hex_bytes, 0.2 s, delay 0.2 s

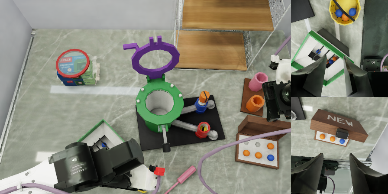R 368 675 258, 3 98 20, 99 -5 12, 49. L -93 704 109, 32 94 11, -13 16 -98, 31. Camera 869, -3 90 43, 100 3 0

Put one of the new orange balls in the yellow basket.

7CB7A18478237DA63484C78A79E78B8AB8A2669A47
